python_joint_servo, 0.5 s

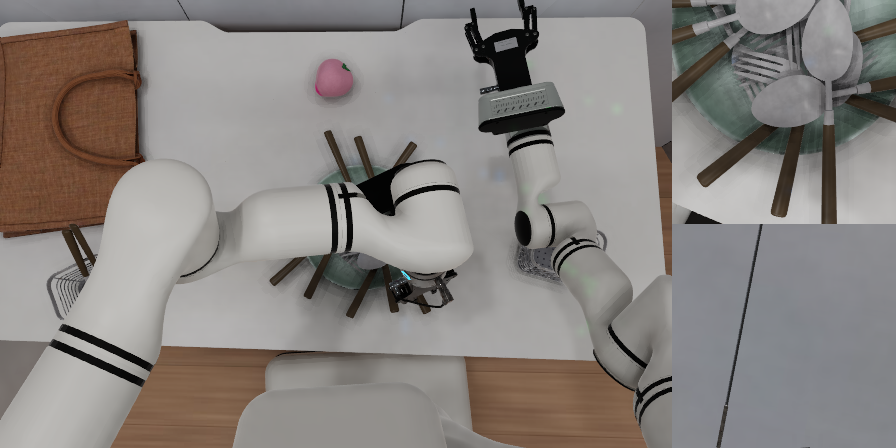R joints 40 116 -124 -22 59 -43 -18, 600 -203 180, 99 12 -5, 13 -96 24, 62. L joints -95 -114 142 59 92 75 74, 202 -85 121, -17 -7 -98, 41 -91 0, 25. Camera 158 -9 889, 18 6 -98, -1 -100 -6
right.servo_j([0.695, 2.033, -2.160, -0.393, 1.029, -0.743, -0.319])
right.gripper.move(0.062)
left.servo_j([-1.658, -1.996, 2.477, 1.035, 1.599, 1.311, 1.300])
left.gripper.move(0.025)

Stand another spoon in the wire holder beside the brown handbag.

left.servo_j([-1.583, -2.070, 2.559, 0.722, 1.489, 1.206, 1.606])
left.gripper.move(0.027)
